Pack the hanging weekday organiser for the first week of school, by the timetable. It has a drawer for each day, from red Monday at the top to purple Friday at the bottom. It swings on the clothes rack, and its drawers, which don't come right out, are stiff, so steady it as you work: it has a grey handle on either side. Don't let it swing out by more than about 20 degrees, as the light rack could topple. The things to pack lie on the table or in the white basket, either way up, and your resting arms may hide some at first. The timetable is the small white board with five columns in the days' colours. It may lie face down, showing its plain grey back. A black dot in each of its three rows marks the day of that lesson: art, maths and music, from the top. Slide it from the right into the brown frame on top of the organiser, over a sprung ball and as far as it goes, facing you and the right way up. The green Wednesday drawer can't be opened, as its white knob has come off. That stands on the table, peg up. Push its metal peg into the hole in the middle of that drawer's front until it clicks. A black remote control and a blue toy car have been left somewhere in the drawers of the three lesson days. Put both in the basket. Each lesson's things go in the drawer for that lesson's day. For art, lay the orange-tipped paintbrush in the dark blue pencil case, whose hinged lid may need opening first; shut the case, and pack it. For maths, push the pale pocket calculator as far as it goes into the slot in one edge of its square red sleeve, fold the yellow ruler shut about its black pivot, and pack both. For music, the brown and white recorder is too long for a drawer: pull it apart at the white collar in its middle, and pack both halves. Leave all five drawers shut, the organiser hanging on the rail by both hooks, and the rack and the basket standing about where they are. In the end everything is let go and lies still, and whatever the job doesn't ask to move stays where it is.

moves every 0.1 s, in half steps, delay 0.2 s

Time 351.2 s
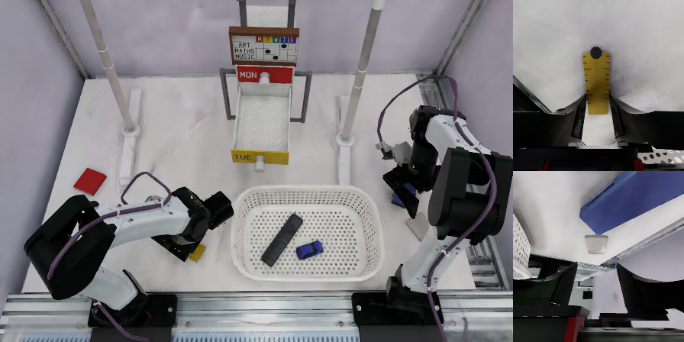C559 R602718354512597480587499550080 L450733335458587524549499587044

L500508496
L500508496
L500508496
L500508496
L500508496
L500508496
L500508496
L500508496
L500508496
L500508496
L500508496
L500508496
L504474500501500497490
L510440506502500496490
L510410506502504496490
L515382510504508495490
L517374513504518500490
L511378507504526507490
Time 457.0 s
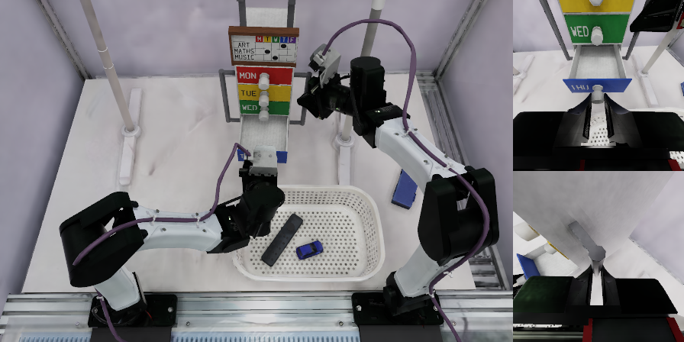C559 R524677408428532562564496576013 L501692371505513599600500495022

R508498518508506498490 L496516423498504501490
R510498517508506498490 L499516431
R510498517508506498490 L500516444
R510498517508506498490 L498516445
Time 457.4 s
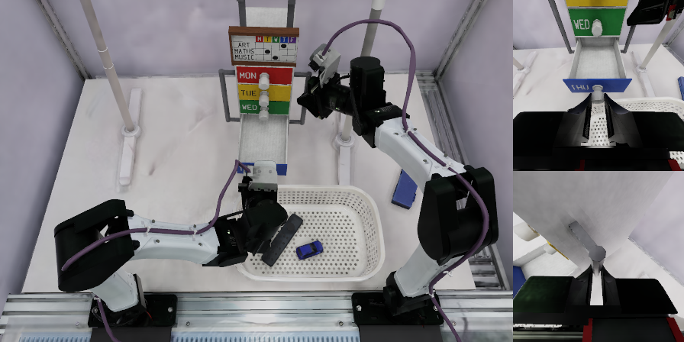C559 R523677409428532562564495576013 L500692363504512599600500496022

R509498516508506498490 L498514450
R509498516506506499490 L499514447
R509498516506506499490 L499514452
R509498516506506499490 L499514459
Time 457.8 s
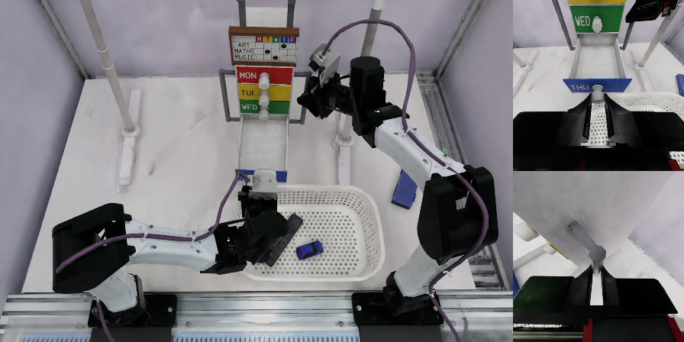C559 R523677409428531562564495576013 L500692358504512599600500496022

R509498516506506499490 L500514468498506501490
R504498511506504499490 L497514476
R500500507504502500490 L497512479
R496500505503500501490 L494512482498504501490
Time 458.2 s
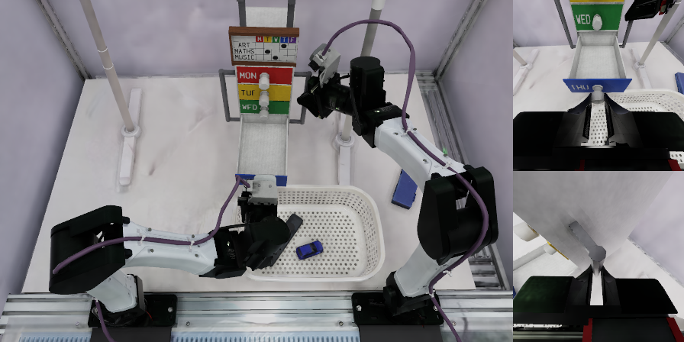C559 R523677409428531562564495576013 L500693356504512599600500496022

R491502501503498501490 L494512485
R493502500 L494512485
R494502501 L494512485
R497502502 L494510485
R497500502 L494512485
R497500502 L494512485
R497502502 L494510485
L496510486
L497508488
L498508489
